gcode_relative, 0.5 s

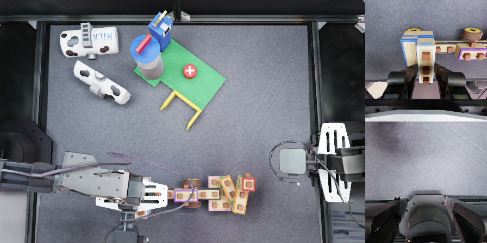R -9 -308 194, 1 0 -100, 100 0 1, 53. L -105 94 132, -25 -1 -97, 0 -100 1, 31. Camera 2 -9 844, 12 0 -99, 0 -100 0

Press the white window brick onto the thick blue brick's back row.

T1 G91 G1 X0.0 Y0.0 Z0.0 A0.0 B0.0 C0.0 S53.6
T2 G91 G1 X1.0 Y1.7 Z-2.3 A0.0 B0.0 C0.0 S0.0
